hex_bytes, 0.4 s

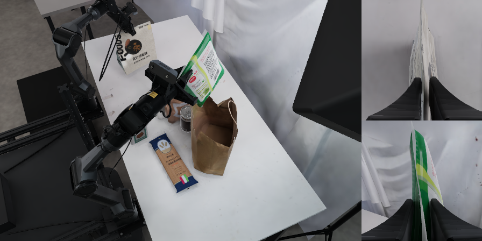R 14 609 608, 58 8 81, 80 11 -59, 15. L -239 962 1239, 38 88 29, 54 4 -84, 7. Camera 1217, 0 81 59, 100 0 0

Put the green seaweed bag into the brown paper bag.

5C18D29228636D1785FFF7BC61583283D821784FFF
